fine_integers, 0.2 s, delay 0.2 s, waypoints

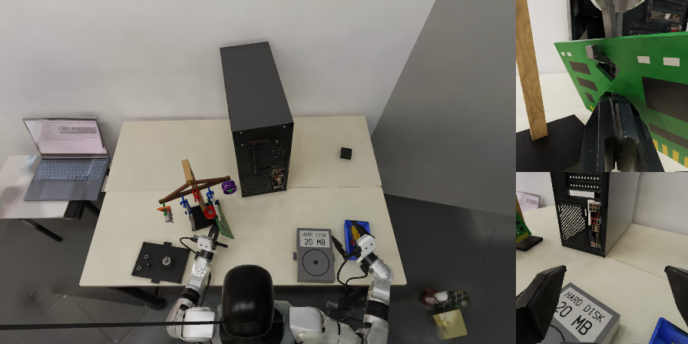R 280 -296 186, 85 52 -8, 52 -85 4, 81. L 354 135 99, 94 -30 19, -30 -95 1, 0. Camera -83 -37 1147, 53 2 -85, -1 -100 -3
27991,-29644,18559,-19952,-6046,-18666,8097,35435,13518,9896,18429,-2797,22242,0

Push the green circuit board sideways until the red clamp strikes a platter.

27994,-29611,18450,-19973,-6043,-18653,8148,35286,13972,9892,18523,-2701,22249,0
